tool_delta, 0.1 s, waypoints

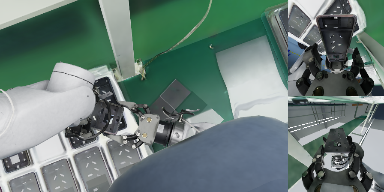R -78 900 108, -96 0 27, -27 0 -96, 81. L -135 893 124, 0 100 1, 27 -1 96, 100. Camera 1068, 0 98 18, 100 0 0

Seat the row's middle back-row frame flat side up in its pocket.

R500499500500500455460 L500500500500501501501
